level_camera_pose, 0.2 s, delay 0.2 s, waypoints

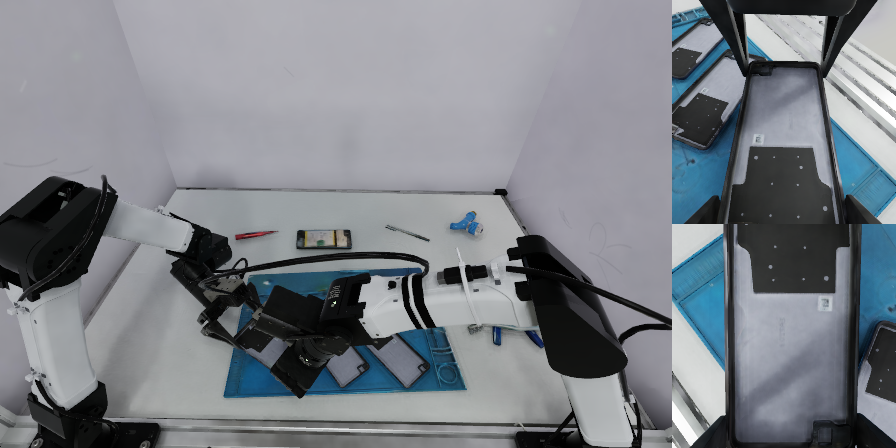R -61 593 295, -31 93 22, 54 -2 84, 74. L -166 595 365, 72 52 -46, -54 0 -84, 74. Camera 656, 1 65 76, 100 -1 0
R485648324469593522554498584074 L458649341572552454446500416074

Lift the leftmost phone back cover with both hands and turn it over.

R484643324466591522553499585069 L458644341574549454447499415069
